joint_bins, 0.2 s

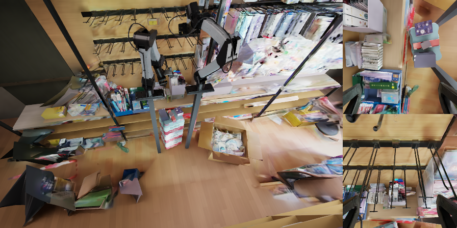R joints 24 53 66 -49 20 13, 274 -132 807, 83 -1 -55, 0 -100 1, 98. L joints -26 93 23 -4 8 59, 207 62 444, 19 -25 -95, -98 -9 -18, 98. Camera -742 163 1234, 59 -11 -80, -18 -98 0

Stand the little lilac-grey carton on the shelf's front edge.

128 128 128 128 128 128 255 121 154 129 147 128 144 255
